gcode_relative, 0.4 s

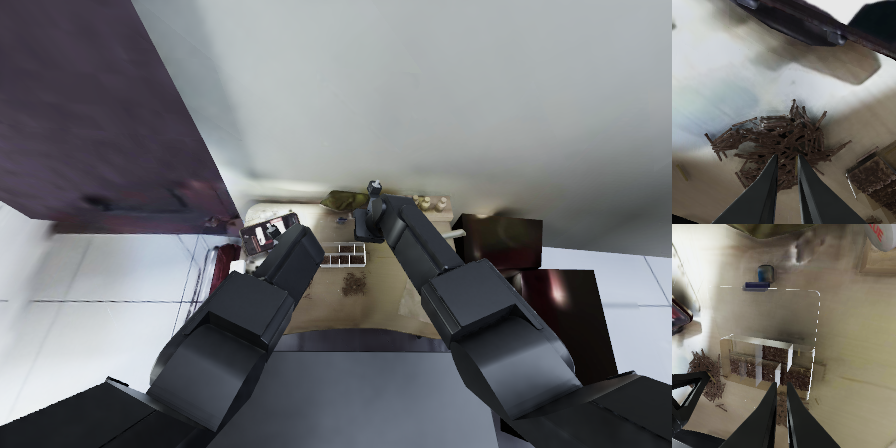R 558 -39 83, 13 31 -94, 6 -95 -31, 7. L 491 114 21, 1 2 -100, 68 -73 0, 15. Base. Camera 220 23 744, 49 0 -87, 1 -100 0

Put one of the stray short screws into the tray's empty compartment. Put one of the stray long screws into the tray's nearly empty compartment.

T1 G91 G1 X0.0 Y0.0 Z0.0 A0.0 B0.0 C0.0 S7.7
T2 G91 G1 X-6.4 Y-12.5 Z-8.9 A-1.1 B0.5 C0.4 S16.0
